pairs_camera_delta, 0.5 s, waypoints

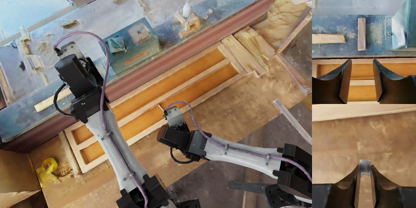R 94 133 848, -13 -19 97, 90 -43 4, 17. L -230 -85 706, -36 -46 81, 86 -49 10, 38. Camera 899, -8 -33 -94

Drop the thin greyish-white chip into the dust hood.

R: position x=-5 y=-9 z=-20 rotation rx=+0.4 ry=-1.6 rz=+0.5 grip=-17 | L: position x=+0 y=+0 z=+0 grip=+1
